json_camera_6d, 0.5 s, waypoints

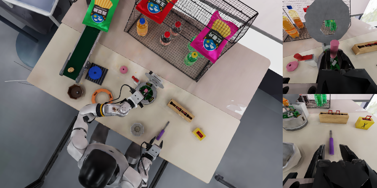R 93 250 1197, 47 -66 58, 83 55 -5, 37. L 26 -17 1157, 69 -57 44, 66 75 -5, 16. Camera 1268, 0 -9 -100
{"right": {"position": [0.093, 0.250, 1.197], "rotation": [0.284, -0.507, -0.814, 0.834, 0.550, -0.051], "gripper": 0.037}, "left": {"position": [0.026, -0.017, 1.157], "rotation": [0.297, -0.324, -0.898, 0.656, 0.753, -0.055], "gripper": 0.016}}

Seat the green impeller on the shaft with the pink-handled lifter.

{"right": {"position": [0.093, 0.250, 1.197], "rotation": [0.285, -0.507, -0.813, 0.833, 0.551, -0.051], "gripper": 0.038}, "left": {"position": [0.026, -0.014, 1.161], "rotation": [0.302, -0.319, -0.899, 0.649, 0.759, -0.051], "gripper": 0.000}}
